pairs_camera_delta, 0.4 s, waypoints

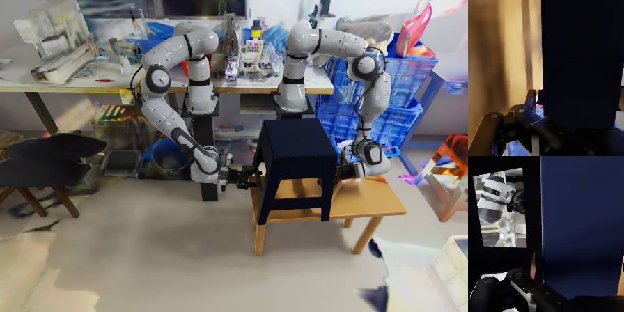R 420 106 1310, -98 18 9, 19 72 67, 88. L 129 116 1299, 98 10 18, 20 -73 -65, 88. Camera 750, 0 -74 -67

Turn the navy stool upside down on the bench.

R: position x=-6 y=+3 z=+1 rotation rx=-0.4 ry=-0.2 rz=+0.2 grip=-44 | L: position x=+8 y=+2 z=+1 rotation rx=+0.0 ry=+0.4 rz=-0.4 grip=-44
